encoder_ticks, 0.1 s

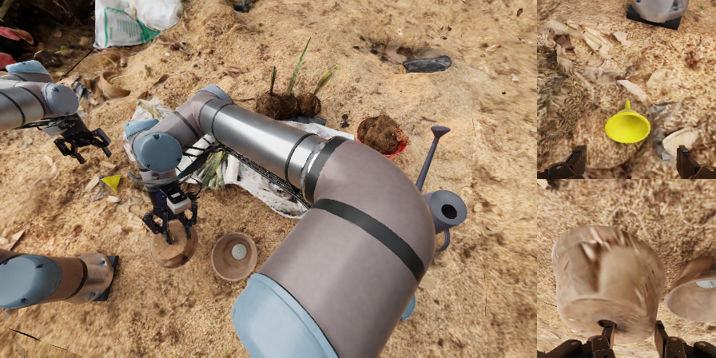R joints 140 -64 85 -73 -63 -161, 117 98 170, -71 -12 -69, 31 -94 -15, 45. L joints 85 -76 110 -96 -101 -20, 395 485 96, -48 -15 -87, -31 95 0, 88. Camera 46 -163 788, 38 2 -93, 2 -100 -1
3639,1322,3019,1214,1335,218,45,3018,1179,3305,961,896,1825,88

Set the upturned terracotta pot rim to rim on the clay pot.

3638,1319,3017,1215,1336,218,36,3018,1179,3305,961,896,1825,87
